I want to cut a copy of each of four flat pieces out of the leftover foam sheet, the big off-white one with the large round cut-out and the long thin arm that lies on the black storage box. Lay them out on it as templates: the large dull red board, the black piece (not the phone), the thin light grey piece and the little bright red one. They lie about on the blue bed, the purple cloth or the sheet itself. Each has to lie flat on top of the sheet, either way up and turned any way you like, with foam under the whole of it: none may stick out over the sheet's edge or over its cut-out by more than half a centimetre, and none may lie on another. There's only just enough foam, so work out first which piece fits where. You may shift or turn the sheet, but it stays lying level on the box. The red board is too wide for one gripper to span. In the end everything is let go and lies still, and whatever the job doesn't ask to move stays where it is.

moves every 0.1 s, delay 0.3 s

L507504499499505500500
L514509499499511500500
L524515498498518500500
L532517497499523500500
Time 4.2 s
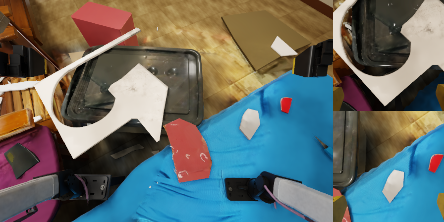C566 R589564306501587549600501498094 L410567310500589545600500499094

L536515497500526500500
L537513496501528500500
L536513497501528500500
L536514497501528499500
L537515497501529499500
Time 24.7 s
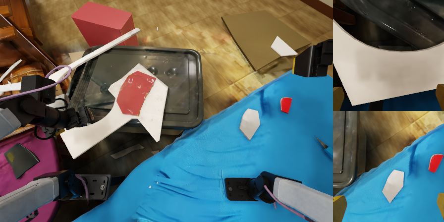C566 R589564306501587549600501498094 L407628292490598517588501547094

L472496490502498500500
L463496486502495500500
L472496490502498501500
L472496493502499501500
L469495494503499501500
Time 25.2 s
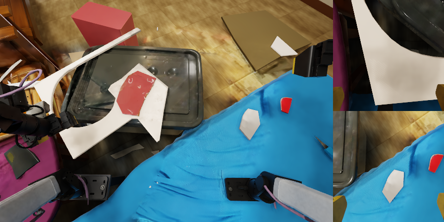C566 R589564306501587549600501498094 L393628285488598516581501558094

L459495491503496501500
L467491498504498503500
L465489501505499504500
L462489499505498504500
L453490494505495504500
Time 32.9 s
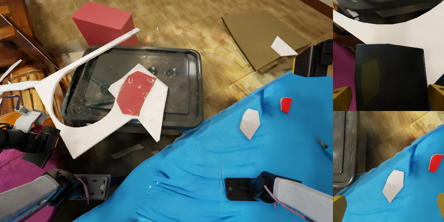C566 R589564306501587549600501498094 L389628280507597523596500472077

L536496508500527498490
L535496508501526498490
L535496507501526498490
L534496507500526499490
L535497507500526499490
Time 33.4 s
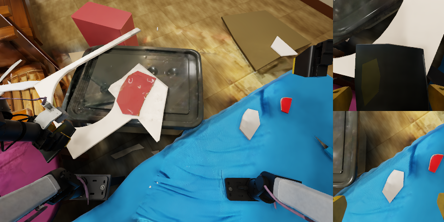C566 R589564306501587549600501498094 L401628285515597519580500440077

L530507507500522498490
L523516505500518498490
L517521504500513498490
L512516503501509499490
L507513505502506499490
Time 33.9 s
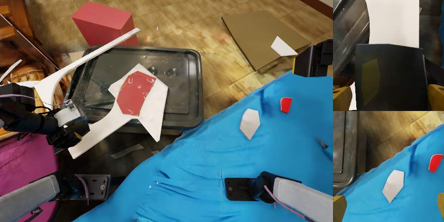C566 R589564306501587549600501498094 L413630288520597513557499418077

L504511506503503499490
L504512503
L504510502
L504508503
L504508503
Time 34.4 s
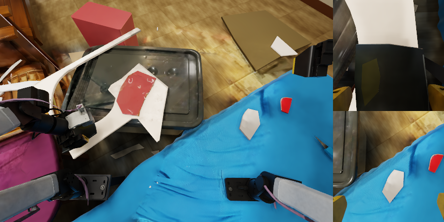C566 R589564306501587549600501498094 L415637288521597511551499414077

L504508501
L505508501
L505505501
L504502501
L504500500
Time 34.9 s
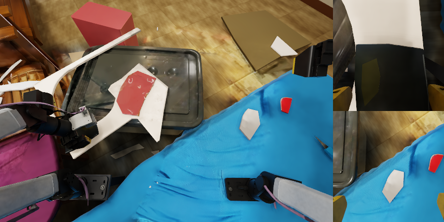C566 R589564306501587549600501498094 L415641288521597512551499414077

L505499499
L505499499
L505499498
L504499498
L503499498
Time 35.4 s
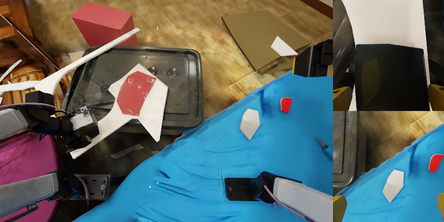C566 R589564306501587549600501498094 L415641289521597513551500414077

L503500498
L502500498
hold
hold
hold
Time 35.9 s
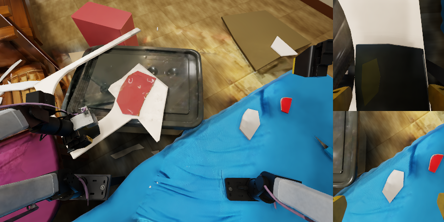C566 R589564306501587549600501498094 L416641289523597513550500414077

hold
hold
R508510503499502500500 L500508502
R516520505498504500500 L501516504
R524530508496506500494 L501517505
R528534511496507500494 L500514506
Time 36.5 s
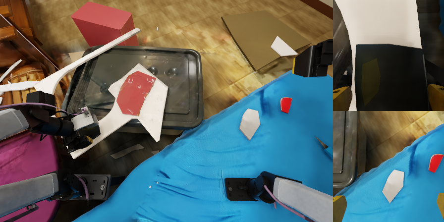C566 R589564306501587549600501498094 L416642288523597512550499414077

R527532513497506500500 L498508508503498502490
R528533515497506499500 L497504508503498502490
R529534515498506499500 L498503506
R529533514498506499500 L497502505
R530534514497507499492 L497502504
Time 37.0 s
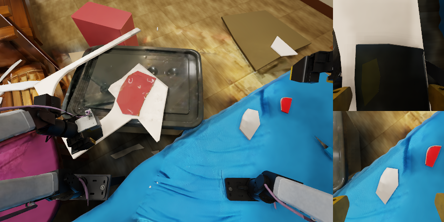C566 R598577308504590543599502488089 L417646288523597511549498413077

R530534514497507499492 L498502503
R530534513497507499495 L498502502
R530535512497508499495 L498501502
R531535512497508500500 L498501501
R530535512497508500500
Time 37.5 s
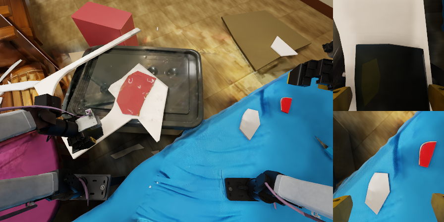C566 R608590312507592538598501478082 L417647289523597513550499414077

R531536511496508500500 L499500500499500500514
R530537510496509500500 L499500500499500500514
R529536509496509501500 L499500500499500500512
R529537509496509501492
R530538509496509501492 L499498501
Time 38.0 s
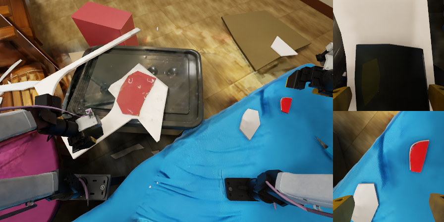C566 R619603317510594532595501470078 L417647289523597512551499414089

R529536509496509501500 L499498501
R530535510497509501500 L498488501
R531533511498509500500 L497478502501499500500
R530530512498509500500 L497471502
R523530509499507499500 L488466503501493500500
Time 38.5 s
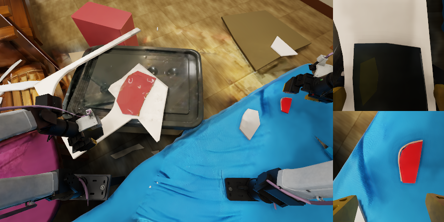C566 R629619320509597524592501461070 L417647289523597511551498414089

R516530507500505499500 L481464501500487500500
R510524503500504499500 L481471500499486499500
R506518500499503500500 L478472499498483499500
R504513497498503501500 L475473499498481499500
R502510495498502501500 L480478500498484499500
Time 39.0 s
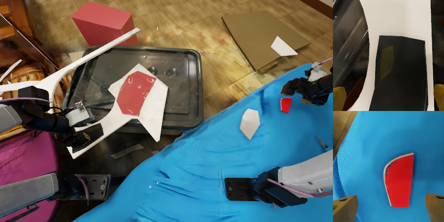C566 R636630324511597524589501455070 L411635292520597516559501419089

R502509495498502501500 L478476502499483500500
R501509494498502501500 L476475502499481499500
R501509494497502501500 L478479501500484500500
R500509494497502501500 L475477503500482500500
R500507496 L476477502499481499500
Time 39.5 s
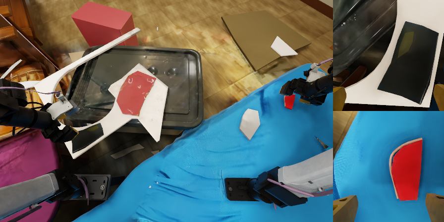C566 R637631324512596524589500454070 L402626293517597518575499434089

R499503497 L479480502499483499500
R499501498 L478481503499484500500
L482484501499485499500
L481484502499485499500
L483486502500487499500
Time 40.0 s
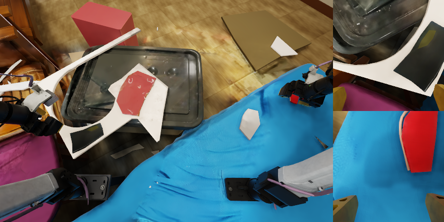C566 R637633323512597522588500453070 L393618295512597523587500451089

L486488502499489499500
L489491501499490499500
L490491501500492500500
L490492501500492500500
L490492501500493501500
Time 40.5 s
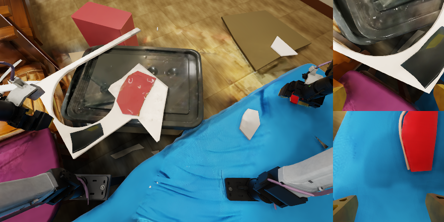C566 R637633323512597522588500453070 L387613296510597523594499465089

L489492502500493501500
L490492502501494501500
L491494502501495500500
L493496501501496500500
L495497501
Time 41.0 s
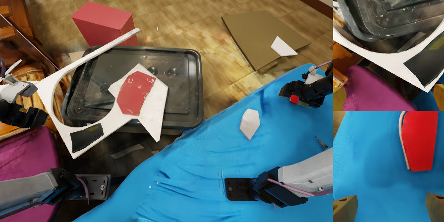C566 R637633323511597521588500453070 L384610296508597523596499472089

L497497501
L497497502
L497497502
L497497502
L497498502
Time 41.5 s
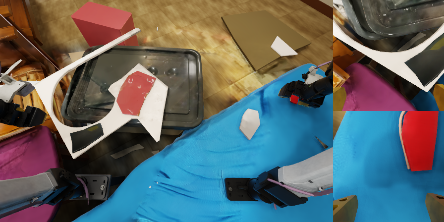C566 R637633323511597521588500453070 L383610296508597523597498474089

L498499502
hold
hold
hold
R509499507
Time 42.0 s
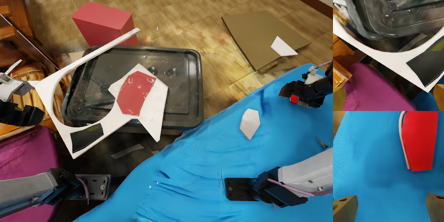C566 R637633323511597521588500453070 L382609296507597524597499475089

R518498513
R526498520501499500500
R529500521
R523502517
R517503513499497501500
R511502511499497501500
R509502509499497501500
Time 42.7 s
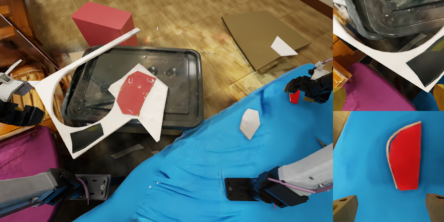C566 R646632328513597522587499451070 L382609296507597524597499475089

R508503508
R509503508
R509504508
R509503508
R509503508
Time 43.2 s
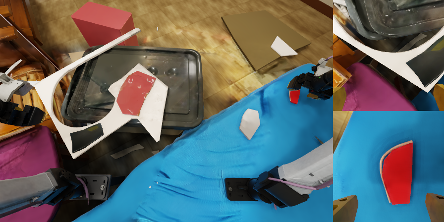C566 R649632331513597521588499452070 L382609296507597524597499475089

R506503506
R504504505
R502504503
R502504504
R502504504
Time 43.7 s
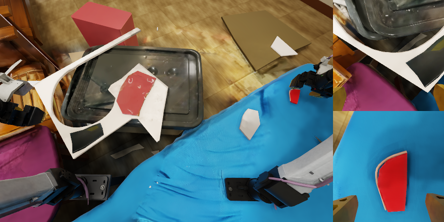C566 R652632333513597521588499452070 L382609296507597524597499475089

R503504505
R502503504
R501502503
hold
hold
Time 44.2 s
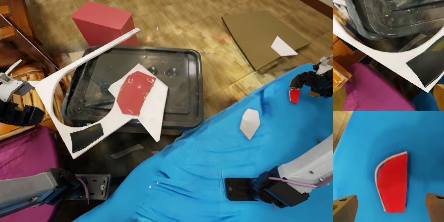C566 R652633334512597521588499453070 L382609296508597524597498475089

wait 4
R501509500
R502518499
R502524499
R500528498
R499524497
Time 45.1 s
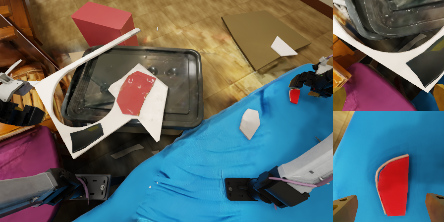C566 R652633334512597522589500454070 L382609296508597524597498475089

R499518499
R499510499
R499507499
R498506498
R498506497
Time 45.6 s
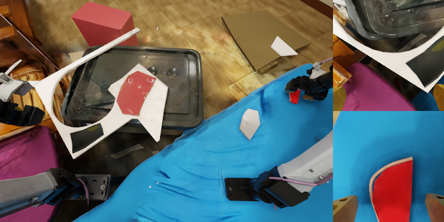C566 R653640334512597522589500454070 L382609296508597524597498475089

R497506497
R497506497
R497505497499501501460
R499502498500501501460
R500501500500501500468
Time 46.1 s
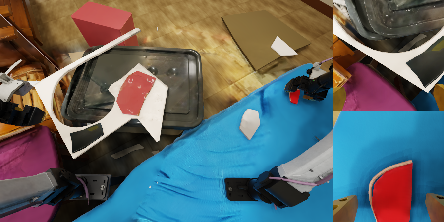C566 R653641334512597522589500454070 L382609296508597524597498475089

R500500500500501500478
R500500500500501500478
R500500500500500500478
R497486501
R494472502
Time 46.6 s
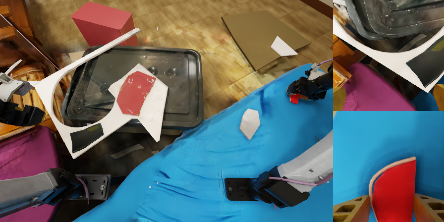C566 R652642334511597521589500454043 L382609296508597524597498475089

R480466503500498500490
R469461504501497500490
R461457506502496498490
R455463507503495498490
R454472505502495498490
R455481503502496498490
R470485503502497498490
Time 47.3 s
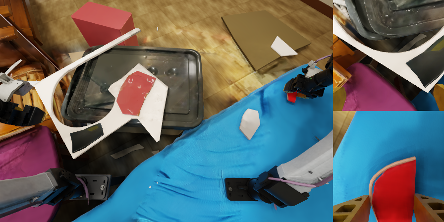C566 R642635334508598520591501458043 L382609296508597524597498475089

R471483506503498497490
R469481508504497496490
R462480507504497496490
R470479507505497496490
R470480508505497496490
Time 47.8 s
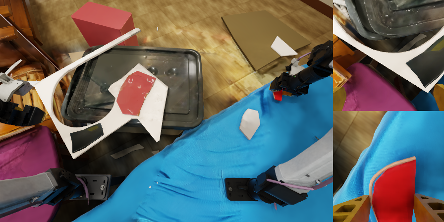C566 R626635334505598519593502464043 L382609296508597524597498475089

R469481508505497497490
R463483506504497497490
R470483507504498497490
R468482507504498497490
R468482507505498497490
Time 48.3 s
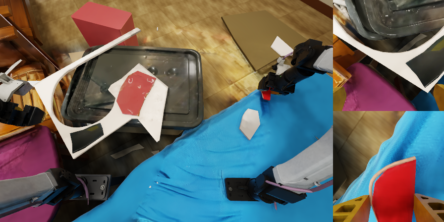C566 R611635335504598519595502470043 L382609296508597524597498475089

R463483505505497497490
R470483505504498497490
R469483507505498497490
R468483507505498497490
R463483506504497497490
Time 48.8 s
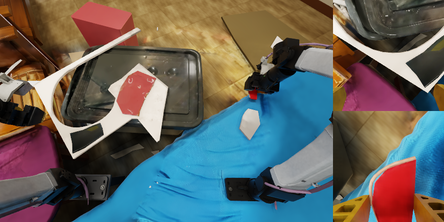C566 R595634336503598520597502477043 L382609296508597524597498475089

R470483505504498497490
R469483505504498498490
R468483505504498498490
R463483505504498498490
R470483505504498498490
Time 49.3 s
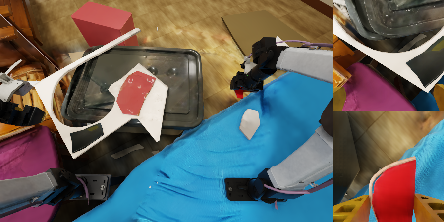C566 R581634337502598520599501483043 L382609296508597524597498475089

R468483506504498498490
R467483507504498498490
R462483508504498498490
R469484508504498498490
R468487507503498498490
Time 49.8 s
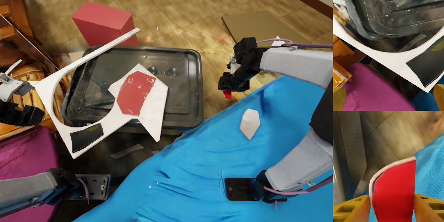C566 R568634337502598521599501488043 L382609296508597524597498475089

R468491506502498498490
R462493507501498498490
R469494505
R468493504501498498490
R468493504501498498490
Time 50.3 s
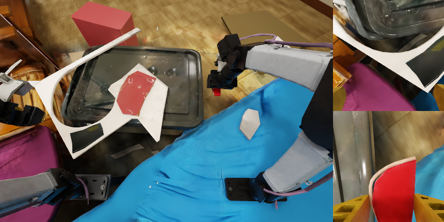C566 R552632339500597523600501494043 L382609296508597524597498475089

R462492506502497498490
R469493505502498498490
R467493503501498498490
R467493504501498497490
R461493506501497497490
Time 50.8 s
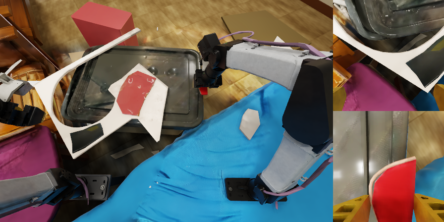C566 R537632340498597524600502501043 L382609296508597524597498475089

R470494504501498497490
R469494501501497498490
R468494501501498497490
R462493505501497497490
R470493504501498498490
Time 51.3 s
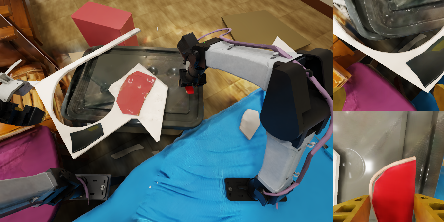C566 R522632340497597523600502507043 L382609296508597524597498475089

R468495501501497498490
R469495499500497497490
R461494503501497497490
R470495502501498497490
R471501498500497497490
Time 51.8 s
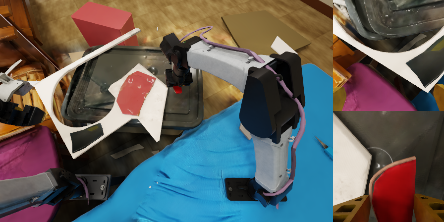C566 R509631342495597524599502512043 L382609296508597524597498475089

R476505497499498496490
R475507500500498497490
R479507500500498497490
R488503497500499497490
R493504498501499497490
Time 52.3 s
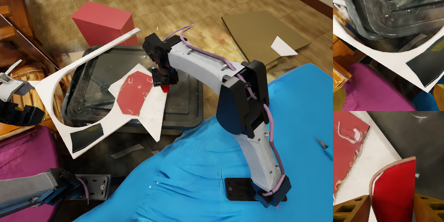C566 R494633344494597524599502517043 L382609296508597524597498475089

R498505499
R498507501
R498510501
R498512500501500497490
R498513499501500497490
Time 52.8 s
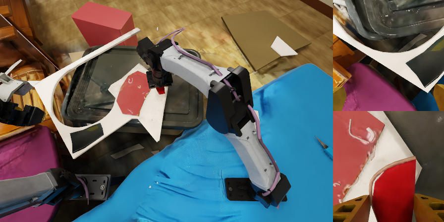C566 R491636343494597523598502519043 L382609296508597524597498475089

R498512499
R498510499
R498507500
R499504500
R499503500
